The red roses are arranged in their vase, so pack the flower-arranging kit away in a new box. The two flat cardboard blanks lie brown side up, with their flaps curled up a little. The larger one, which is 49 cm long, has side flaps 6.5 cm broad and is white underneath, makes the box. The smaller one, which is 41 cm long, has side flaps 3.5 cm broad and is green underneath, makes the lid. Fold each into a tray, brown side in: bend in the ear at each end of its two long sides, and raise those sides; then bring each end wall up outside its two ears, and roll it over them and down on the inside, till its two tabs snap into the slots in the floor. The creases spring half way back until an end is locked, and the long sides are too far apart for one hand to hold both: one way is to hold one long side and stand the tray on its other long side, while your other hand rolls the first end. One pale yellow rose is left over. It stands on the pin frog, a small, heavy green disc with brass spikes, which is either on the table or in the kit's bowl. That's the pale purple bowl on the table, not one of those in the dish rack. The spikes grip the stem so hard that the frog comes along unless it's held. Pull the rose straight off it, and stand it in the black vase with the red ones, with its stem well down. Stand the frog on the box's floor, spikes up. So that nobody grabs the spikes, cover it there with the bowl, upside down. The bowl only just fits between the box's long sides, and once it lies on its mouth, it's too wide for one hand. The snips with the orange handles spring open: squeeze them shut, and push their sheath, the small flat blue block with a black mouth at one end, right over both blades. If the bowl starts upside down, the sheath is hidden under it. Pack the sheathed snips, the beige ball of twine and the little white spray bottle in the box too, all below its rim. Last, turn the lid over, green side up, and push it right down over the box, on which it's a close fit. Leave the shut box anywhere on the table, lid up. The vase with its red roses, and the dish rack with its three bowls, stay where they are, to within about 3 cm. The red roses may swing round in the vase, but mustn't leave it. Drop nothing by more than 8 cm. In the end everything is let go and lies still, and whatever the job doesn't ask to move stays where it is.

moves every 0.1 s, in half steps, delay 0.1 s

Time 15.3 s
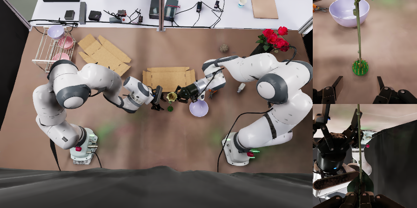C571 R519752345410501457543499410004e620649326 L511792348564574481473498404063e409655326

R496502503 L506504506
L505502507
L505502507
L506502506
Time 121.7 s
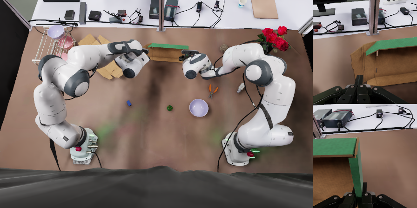C571 R557792454507558581600501491009e623674352 L475770445519558580597502476000e402657336

R497512501496502495490 L534440558527486492500
R497512501496502495490 L535460565522490494500
R497512501496502495490 L533480571516492495500
R497512501496502495490 L531504579508494498500
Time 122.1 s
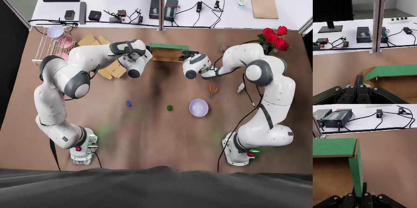C571 R557792454507558581600501491009e623674352 L478759452515545588599501483000e404657336

R497512501496502495490 L531526584
R497512501496502495490 L525538567
R497512501496502495490 L518540549
R497512501496502495490 L515546527
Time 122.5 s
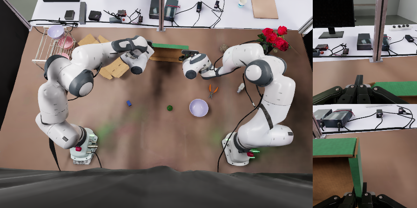C571 R557792454507558581600501491009e623674352 L480758460514541590599500485000e406661339

R497512501496502495490 L513550514
R497512501496502495490 L514552508
R497512501496502495490 L515556506
R497512501496502495490 L522556506
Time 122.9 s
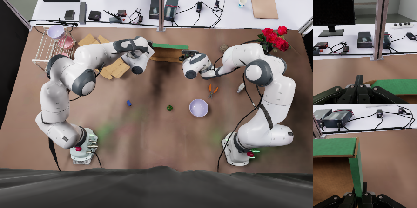C571 R557792454507558581600501491009e623674352 L480762461513542590599500486000e407663341

R497512501496502495490 L528556507
R497512501496502495490 L536550506
R497512501496502495490 L543548506
R497512501496502495490 L547542506
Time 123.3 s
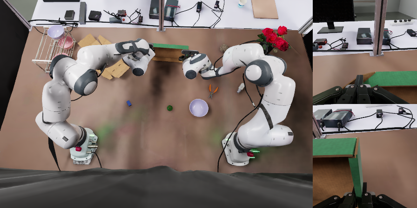C571 R557792454507558581600501491009e623674352 L481767460513544589599500486000e408665342

R497512501496502495490 L551538508
R497512501496502495490 L541532509
R497512501496502495490 L531530510
R497512501496502495490 L511536485
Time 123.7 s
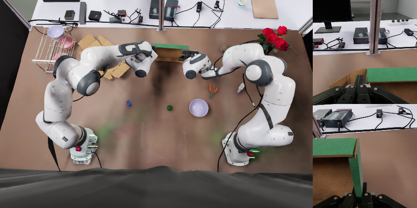C571 R557792454507558581600501491009e623674352 L485769459513543590599501485000e410667342

R497512501496502495490 L497544457
R497512501496502495490 L489550439
R500512500496502503490 L481566436
R503512502500502509490 L476572445
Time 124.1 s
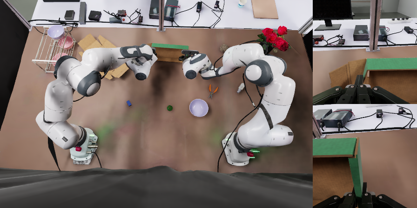C571 R557792454507558581600501491009e623674352 L485774455514543589599500485000e411668342

R504512500499502513490 L474572456
R504512500499500513490 L479556472
R505512498499498513490 L490554485
R506512497499498513490 L500554496e508530523
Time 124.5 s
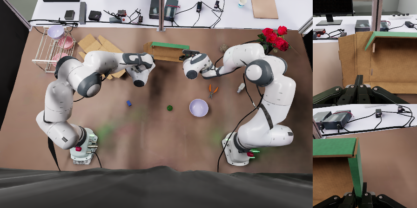C571 R557792455505558581599506490009e624674352 L481782448513543589599500485000e412668341

R507512495499498513490 L504556500e508536527
R507510495499498511490 L505560503
R506510494498498508490 L502560505
R506510494499498506490 L502554508
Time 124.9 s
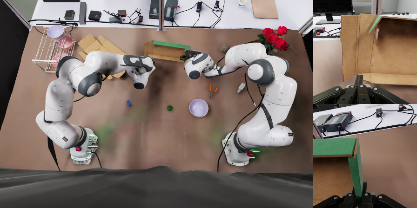C571 R558792455501557582599512490009e626674352 L481786447514542590599500485000e412669343

R504510493499500506490 L506550510
R504510493499500506490 L509546512
R504510493499498506490 L509546512e501538531
R504510493 L509544512e498538533
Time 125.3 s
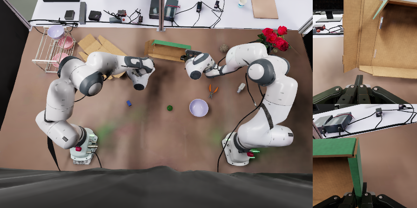C571 R558792455499557582598515490009e626674352 L481789446513543590599500485000e412671344

R504510493 L507542513
R503510495 L504538514
R501510494 L504532514
R501510494 L505528512
